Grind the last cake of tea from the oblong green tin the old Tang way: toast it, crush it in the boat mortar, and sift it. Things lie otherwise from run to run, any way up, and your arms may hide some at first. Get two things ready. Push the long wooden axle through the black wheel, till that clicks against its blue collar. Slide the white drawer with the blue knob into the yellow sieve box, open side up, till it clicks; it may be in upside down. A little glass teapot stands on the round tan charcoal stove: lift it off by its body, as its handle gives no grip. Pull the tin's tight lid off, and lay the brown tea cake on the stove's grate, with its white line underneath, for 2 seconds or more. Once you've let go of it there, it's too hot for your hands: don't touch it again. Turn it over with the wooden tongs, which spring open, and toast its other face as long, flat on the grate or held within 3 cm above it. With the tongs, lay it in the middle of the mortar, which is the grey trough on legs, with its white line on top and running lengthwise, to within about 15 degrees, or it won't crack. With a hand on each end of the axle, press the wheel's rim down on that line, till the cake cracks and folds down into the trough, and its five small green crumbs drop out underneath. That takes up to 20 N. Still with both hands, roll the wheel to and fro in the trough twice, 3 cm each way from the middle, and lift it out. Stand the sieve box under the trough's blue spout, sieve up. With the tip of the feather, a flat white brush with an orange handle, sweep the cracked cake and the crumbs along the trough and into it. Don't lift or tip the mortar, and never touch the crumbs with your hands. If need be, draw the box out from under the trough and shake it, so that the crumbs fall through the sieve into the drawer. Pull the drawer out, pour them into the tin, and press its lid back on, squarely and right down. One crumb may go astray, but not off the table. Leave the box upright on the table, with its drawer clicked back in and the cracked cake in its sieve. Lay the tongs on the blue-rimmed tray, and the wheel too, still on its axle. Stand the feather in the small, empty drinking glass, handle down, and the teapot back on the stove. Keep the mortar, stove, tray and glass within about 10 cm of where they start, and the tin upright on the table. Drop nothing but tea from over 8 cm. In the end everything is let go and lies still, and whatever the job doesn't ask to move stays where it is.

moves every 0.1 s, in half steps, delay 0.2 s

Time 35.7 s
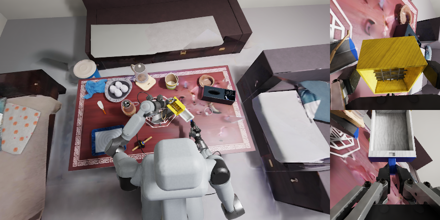C568 R553812353476517596563428528013e596763204 L517790385562568540564427525086e417769286

R439458549
R439458549e496534545
R448464541e504526543
R457470535
R468478525
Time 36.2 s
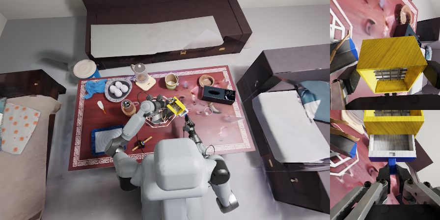C568 R541805364476517596563428528013e592770211 L517791385562568540564427525086e417769286

R474482519
R479486515e510510525
R479484515e516508527
R486488510
R492492505 L502500497
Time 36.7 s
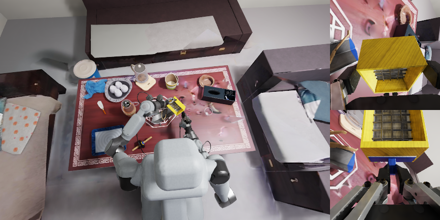C568 R534801369476517596563428528013e591774216 L517790385561568540564427525086e417769286

R493492503 L505502496
R493492503 L506502494
R493492503 L506502494
R494492501 L506502494
R494492501 L506502494
R494492501 L506502494
R494492501 L505502496
R498494499 L505502496
R502498497 L505502496
R500496496502498501524 L505500496
R499496497500500500524 L502500497
R498498499500500500521
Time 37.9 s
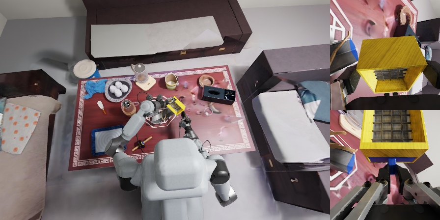C568 R534801369476517596563428528014e593774218 L517790385561568540564427525086e417768286

R499502497500500500508e516496508 L495498504e485488505
R501502487e522490499 L495498504e484486507
R501498479 L495496504
R507494455 L496496507
R512494435 L492494509
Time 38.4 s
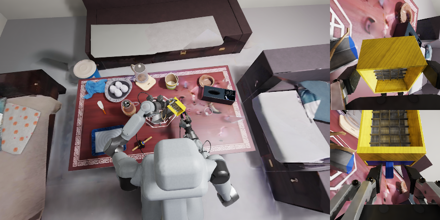C568 R535800368476516596563428528036e596772217 L518791383562568539564427525086e416768286

R527476427495494492540 L502528501503490499490
R535456432491490487540 L510562492503482499490
R549460434492490486540 L532556461501480498490
R552484429492490486537 L543520449503478495490
R533502455495494490525 L551468449508482491490
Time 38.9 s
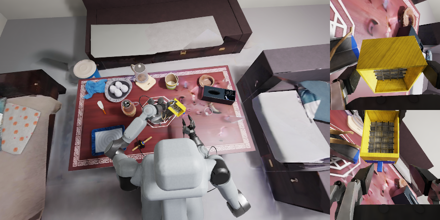C568 R540794353473520594558426533070e605759207 L519798383558568545562427530086e417771282

R512502484498498496515 L549448448507484493490
L530456471506490494490
L514480490
L493498507
L489498510
